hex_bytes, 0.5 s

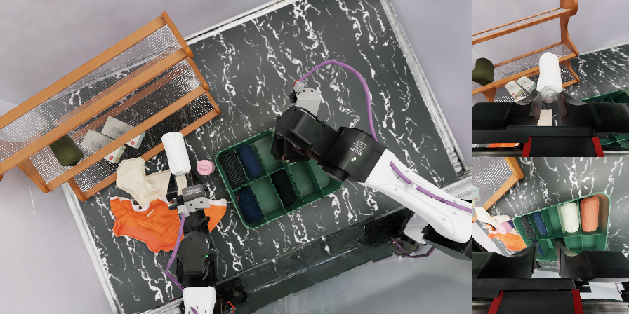R 113 717 49, -30 92 27, 95 28 11, 38. L -133 688 1, -25 3 97, 95 19 24, 33. Camera 898, 0 100 4, 100 0 0

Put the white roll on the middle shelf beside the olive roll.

7DF8A28937DA7B46F99A07B54FE87D9D37626CDABA
